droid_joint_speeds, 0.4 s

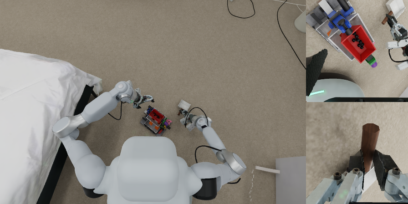R joints -48 50 -11 67 -67 20 -6, 491 -237 41, 55 42 -72, 48 54 69, 16. L joints 4 -51 34 -97 -159 24 -71, 448 26 311, 2 -43 -90, 29 -86 42, 101. Camera 43 -14 1495, 34 0 -94, 1 -100 0

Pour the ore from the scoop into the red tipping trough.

[0.03, 0.06, -0.03, -0.13, -0.05, 0.01, 0.08, 1.00, 0.00, 0.00, 0.00, 0.00, 0.00, 0.00, 0.00, 0.00]
